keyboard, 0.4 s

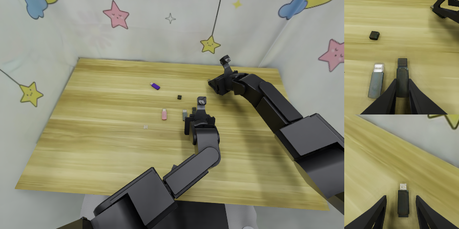R 193 518 455, -43 63 64, 83 1 55, 43. L 99 533 284, -1 65 76, 100 0 2, 18. Base. Camera 547, 1 88 48, 100 -1 0

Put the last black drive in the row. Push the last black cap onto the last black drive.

L> r1 w1 z13
